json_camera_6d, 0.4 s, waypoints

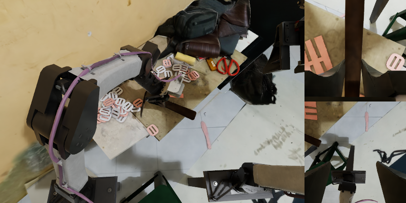R 342 -88 410, -7 -2 100, 100 -4 7, 87. L 50 4 617, 68 55 49, -38 83 -40, 29. Camera 619, 3 -45 -89
{"right": {"position": [0.342, -0.088, 0.410], "rotation": [-0.038, -0.999, -0.023, 0.997, -0.040, 0.067], "gripper": 0.087}, "left": {"position": [0.050, 0.004, 0.617], "rotation": [0.628, -0.087, -0.773, -0.381, 0.832, -0.403], "gripper": 0.029}}

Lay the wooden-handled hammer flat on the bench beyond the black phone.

{"right": {"position": [0.342, -0.088, 0.410], "rotation": [-0.038, -0.999, -0.023, 0.997, -0.040, 0.067], "gripper": 0.087}, "left": {"position": [0.029, -0.110, 0.609], "rotation": [0.633, -0.341, -0.695, 0.057, 0.916, -0.397], "gripper": 0.000}}
